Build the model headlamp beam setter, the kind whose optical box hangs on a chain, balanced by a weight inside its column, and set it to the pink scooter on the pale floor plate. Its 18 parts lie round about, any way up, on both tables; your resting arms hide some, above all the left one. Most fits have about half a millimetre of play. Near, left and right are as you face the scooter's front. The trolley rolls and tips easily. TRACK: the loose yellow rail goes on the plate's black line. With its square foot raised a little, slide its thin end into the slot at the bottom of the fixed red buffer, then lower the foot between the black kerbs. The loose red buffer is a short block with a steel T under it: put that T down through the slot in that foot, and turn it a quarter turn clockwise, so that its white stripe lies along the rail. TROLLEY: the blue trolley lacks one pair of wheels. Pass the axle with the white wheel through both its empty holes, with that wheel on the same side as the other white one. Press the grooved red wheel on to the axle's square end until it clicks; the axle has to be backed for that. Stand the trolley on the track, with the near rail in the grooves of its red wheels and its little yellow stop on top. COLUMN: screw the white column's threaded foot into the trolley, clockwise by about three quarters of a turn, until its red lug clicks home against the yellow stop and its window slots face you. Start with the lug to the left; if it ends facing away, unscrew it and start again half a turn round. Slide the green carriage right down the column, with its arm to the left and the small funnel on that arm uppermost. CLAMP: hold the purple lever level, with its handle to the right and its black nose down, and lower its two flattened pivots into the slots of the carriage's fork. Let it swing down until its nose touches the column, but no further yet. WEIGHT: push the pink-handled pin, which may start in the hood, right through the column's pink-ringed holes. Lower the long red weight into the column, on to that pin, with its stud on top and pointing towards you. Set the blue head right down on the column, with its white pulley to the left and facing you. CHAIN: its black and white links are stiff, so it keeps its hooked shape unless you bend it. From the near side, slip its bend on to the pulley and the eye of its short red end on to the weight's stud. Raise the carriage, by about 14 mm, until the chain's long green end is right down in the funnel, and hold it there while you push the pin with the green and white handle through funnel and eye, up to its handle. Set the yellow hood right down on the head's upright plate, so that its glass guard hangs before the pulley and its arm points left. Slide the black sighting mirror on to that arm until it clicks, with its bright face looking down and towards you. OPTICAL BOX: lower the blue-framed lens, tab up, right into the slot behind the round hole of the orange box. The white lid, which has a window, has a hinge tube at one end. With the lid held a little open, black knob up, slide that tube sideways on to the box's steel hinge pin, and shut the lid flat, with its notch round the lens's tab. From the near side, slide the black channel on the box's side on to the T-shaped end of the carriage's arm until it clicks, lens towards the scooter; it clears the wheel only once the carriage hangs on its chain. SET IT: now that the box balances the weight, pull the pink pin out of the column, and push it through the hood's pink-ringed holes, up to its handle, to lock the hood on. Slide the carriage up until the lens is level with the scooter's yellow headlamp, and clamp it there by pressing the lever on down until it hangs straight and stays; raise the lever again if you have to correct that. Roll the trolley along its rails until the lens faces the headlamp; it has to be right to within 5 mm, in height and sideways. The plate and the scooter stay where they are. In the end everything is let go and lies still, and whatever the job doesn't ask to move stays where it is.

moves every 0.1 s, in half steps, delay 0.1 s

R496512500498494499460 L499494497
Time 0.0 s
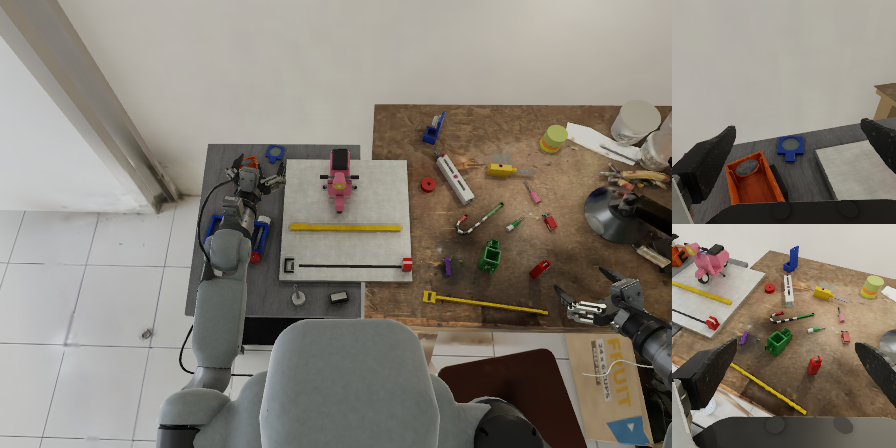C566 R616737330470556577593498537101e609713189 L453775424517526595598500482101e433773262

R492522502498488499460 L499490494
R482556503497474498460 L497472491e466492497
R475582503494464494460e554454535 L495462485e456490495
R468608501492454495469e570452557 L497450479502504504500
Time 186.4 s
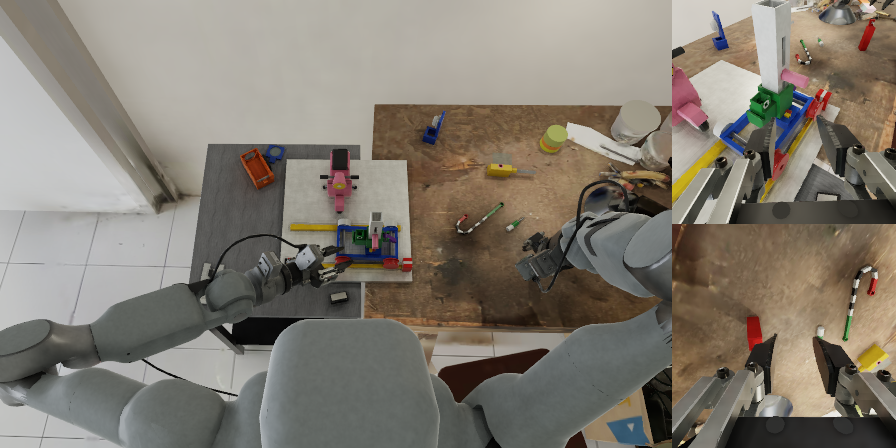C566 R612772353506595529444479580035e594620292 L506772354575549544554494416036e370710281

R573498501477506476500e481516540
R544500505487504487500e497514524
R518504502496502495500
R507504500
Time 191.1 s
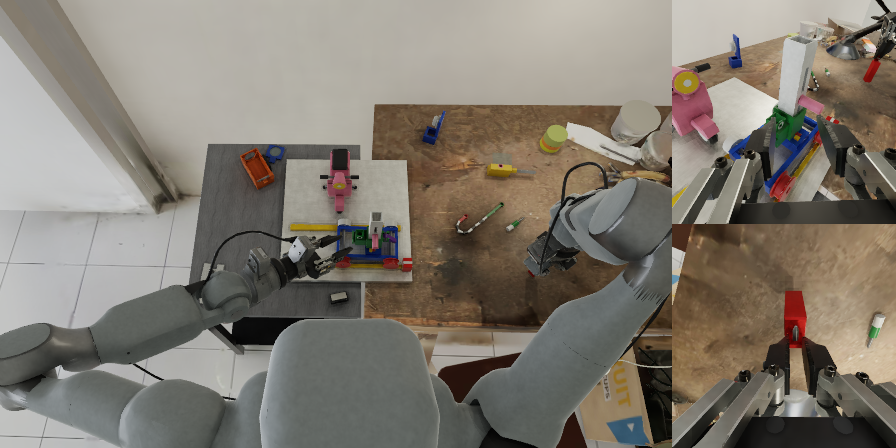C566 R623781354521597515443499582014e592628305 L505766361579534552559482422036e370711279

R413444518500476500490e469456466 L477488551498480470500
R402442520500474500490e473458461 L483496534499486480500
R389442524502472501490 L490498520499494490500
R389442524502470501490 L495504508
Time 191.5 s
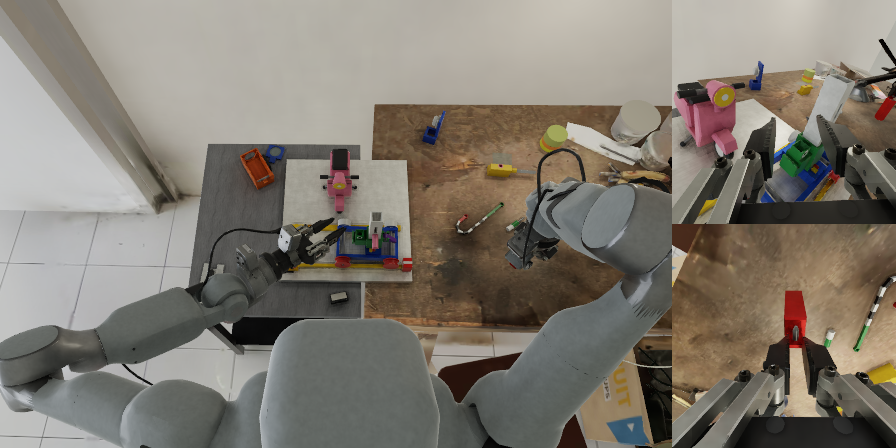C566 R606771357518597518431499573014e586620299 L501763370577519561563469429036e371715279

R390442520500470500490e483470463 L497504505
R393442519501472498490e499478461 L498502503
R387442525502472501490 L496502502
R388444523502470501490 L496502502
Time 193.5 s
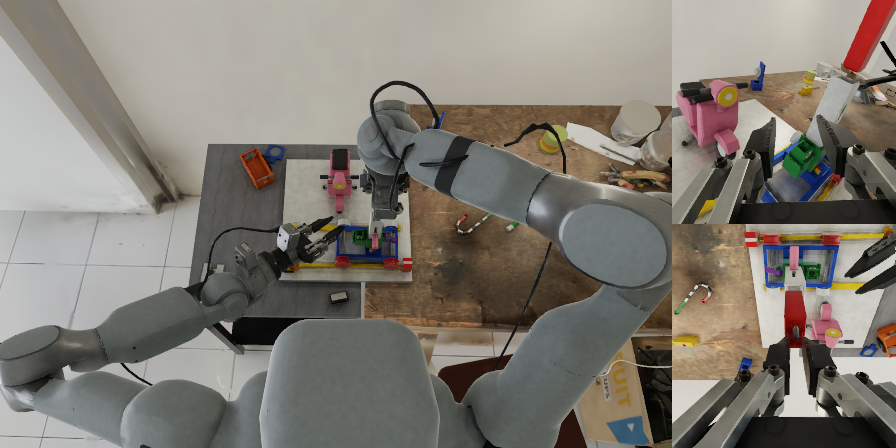C566 R521732371500597525400499502014e579618300 L501763371577519561563469429036e371715279

R501496503
R501496503
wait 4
R500504500
R498508499
R498512496
R498514496e516518515
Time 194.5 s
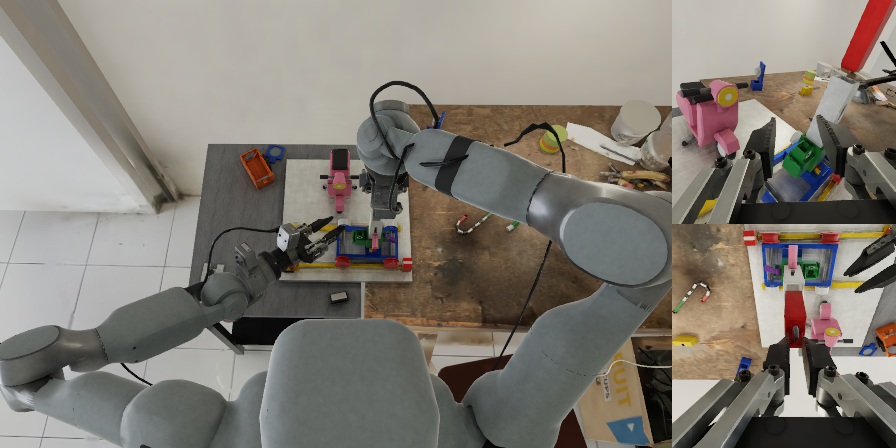C566 R521733372500597526400499502014e580619301 L501763371577519561563469429036e371715279

R498514496501500498490e520520517
R496512495
R496510495
R500510500
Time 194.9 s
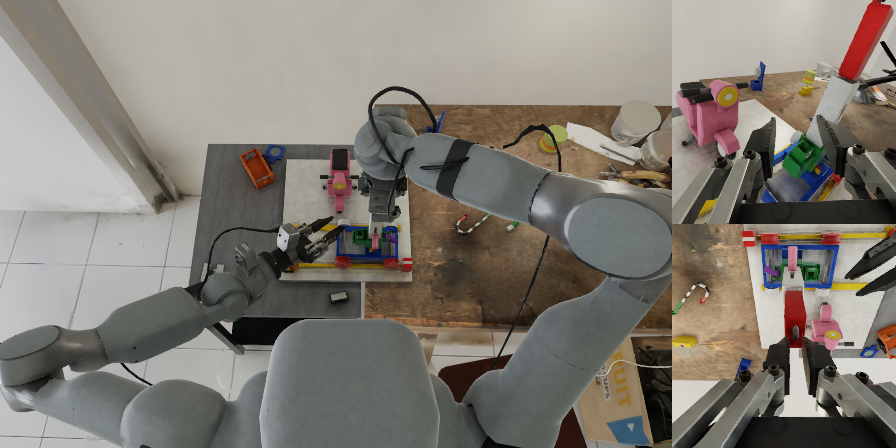C566 R521735371501597526400500502014e582622303 L501763371577519561563469429036e371715279

R500514500
R499512497e514516511
R500512496e516516512
R498512496
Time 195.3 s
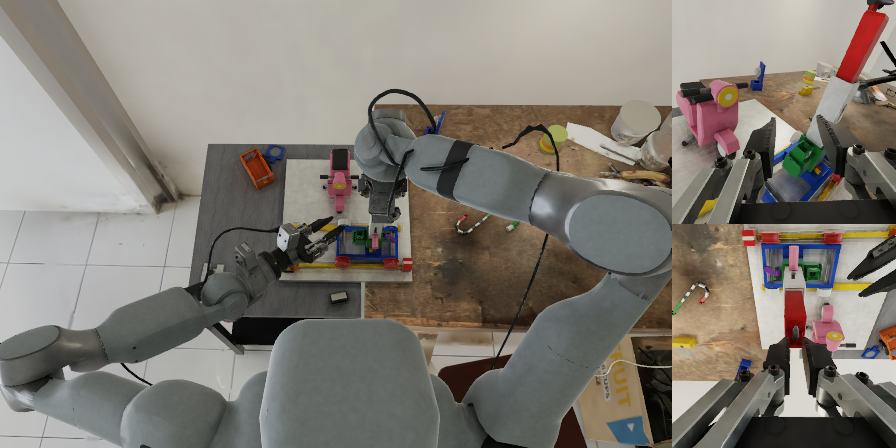C566 R521736372501596526400500503014e583623304 L501763371577519561563469429036e371715279

R499514497
R498512499
R498512499
R501512498
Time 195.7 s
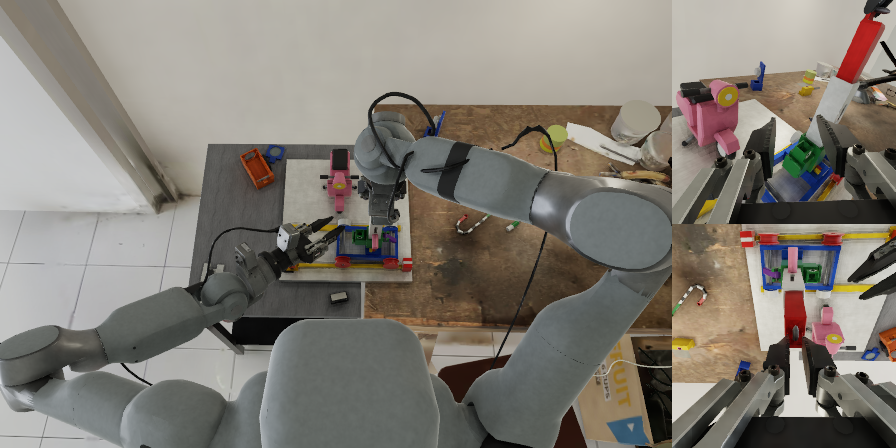C566 R521738372501596526400500502014e584625306 L501763371577519561563469429036e371715279

R501510498e507510507
R501506498e507508504
hold
hold
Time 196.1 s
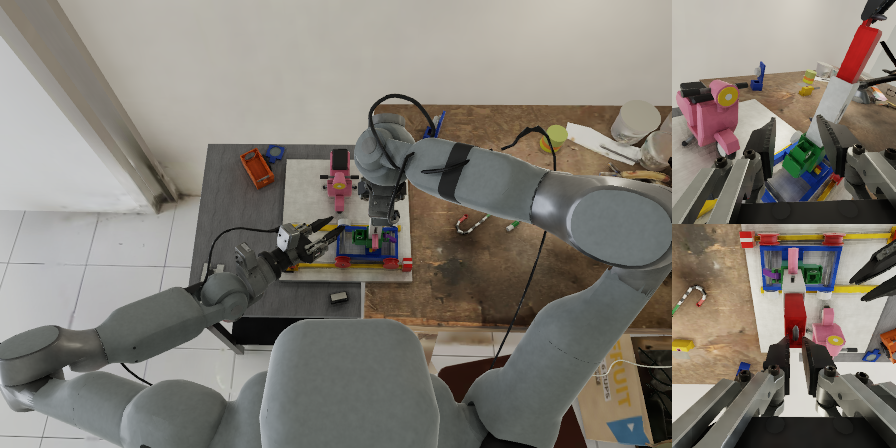C566 R521739372501597526400500502014e585626307 L501763371577519561563469429036e371715279

R498514499
R498526499
R499536497
R501536498
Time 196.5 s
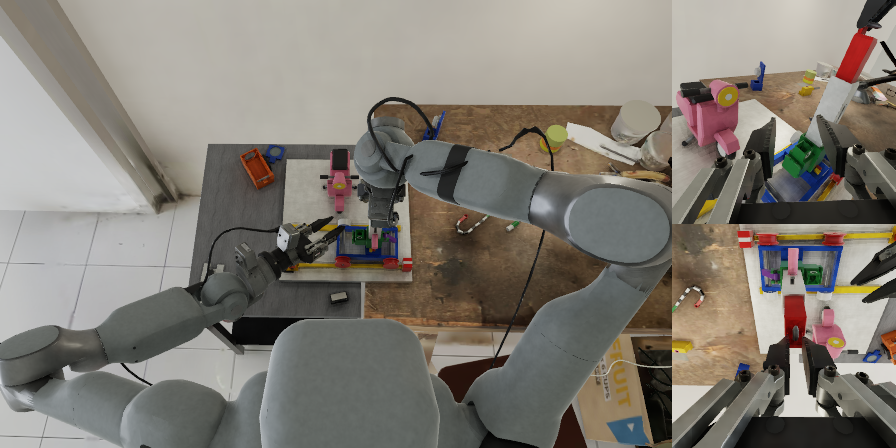C566 R521743372500596526400500502014e585627308 L501763371577519561563469429036e371715279

R501532498e505520518
R501526498e506518516
R499520497
R499516497
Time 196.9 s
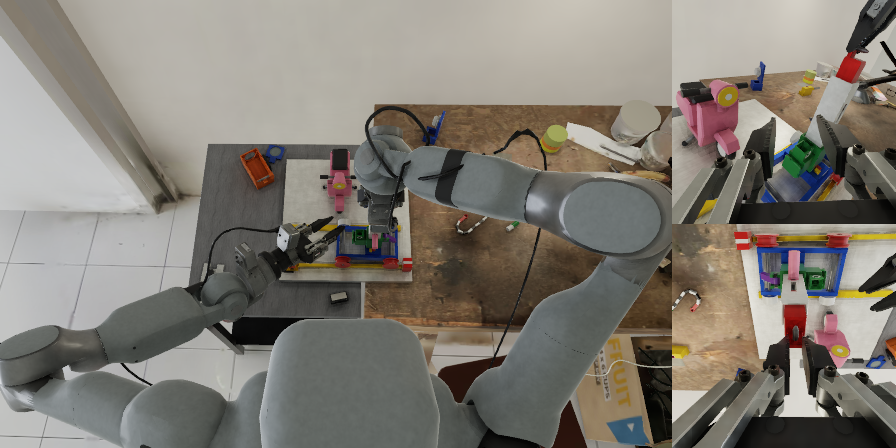C566 R521747372501597526400500502014e585630311 L501763371577519561563469429036e371715279

R499514497
R499514497
R501514498
R501514498
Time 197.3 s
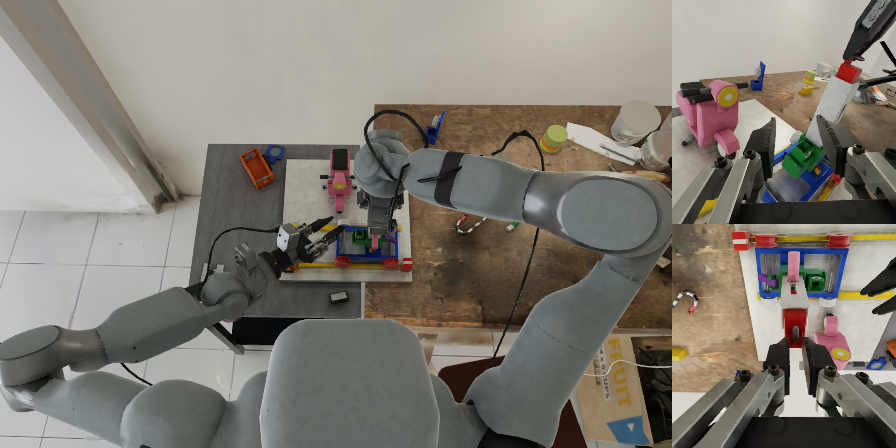C566 R521750372500596526400500503014e585631312 L501763371577519561563469429036e371715279

R501514498
R499510497e506510506
R499506497e506508506
hold
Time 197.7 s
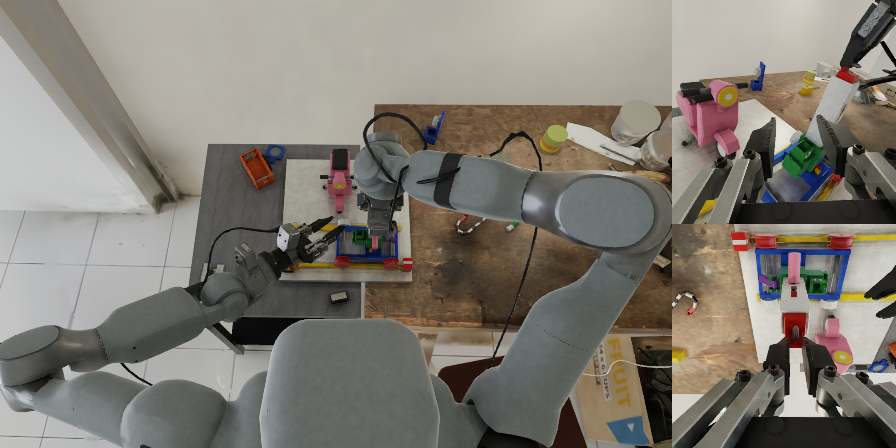C566 R521751371501597526400500502014e585632313 L501763371577519561563469429036e371715279

hold
hold
R500506500
R500510500
R500510500
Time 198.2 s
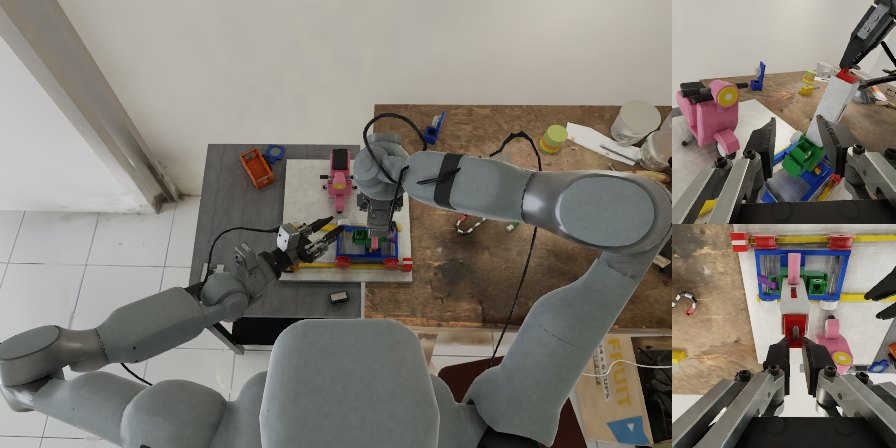C566 R521752372501597526400500502014e585632313 L501763371577519561563469429036e371715279

R501512498
R501508498
R501506498
hold
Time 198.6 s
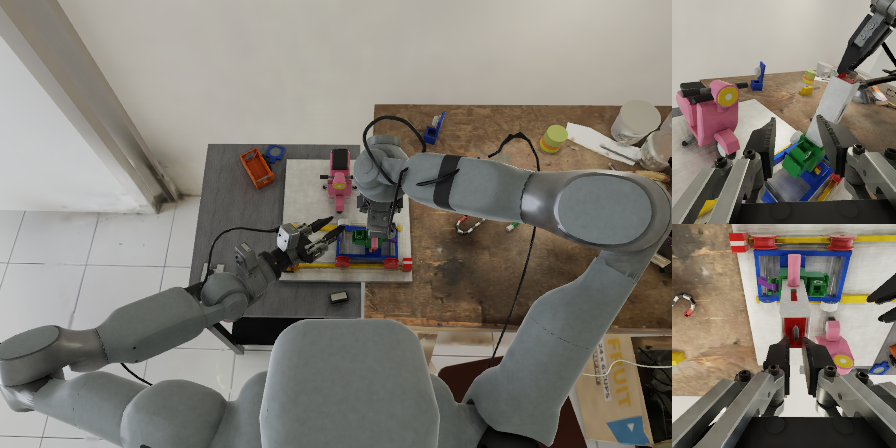C566 R521753371501596526400500502014e585633314 L501763371577519561563469429036e371715279

hold
R500500500500500500516
R500500500500500500516
R500500500500500500514
R500500500500500500505
